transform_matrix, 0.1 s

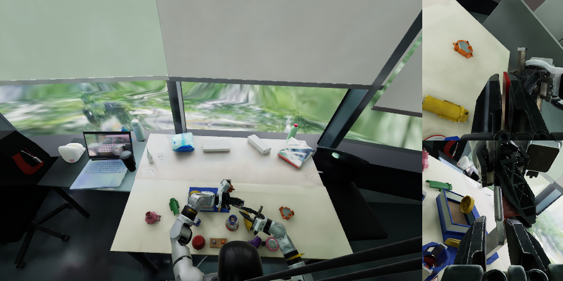R 310 -59 177, 49 87 1, 66 -37 65, 16. L 340 -52 201, 7 -98 -21, -74 -19 65, 3. Camera -73 66 1016, 70 4 -71, 6 -100 0
right matrix: -0.569 0.663 0.487 0.310 0.311 -0.374 0.873 -0.059 0.761 0.649 0.007 0.177; gripper: 0.016
left matrix: 0.670 -0.739 0.070 0.340 -0.109 -0.191 -0.976 -0.052 0.734 0.646 -0.208 0.201; gripper: 0.003

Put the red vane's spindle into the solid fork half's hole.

right matrix: -0.555 0.670 0.494 0.311 0.318 -0.378 0.870 -0.060 0.769 0.639 -0.003 0.174
left matrix: 0.676 -0.734 0.063 0.338 -0.119 -0.193 -0.974 -0.052 0.727 0.651 -0.218 0.198; gripper: 0.000
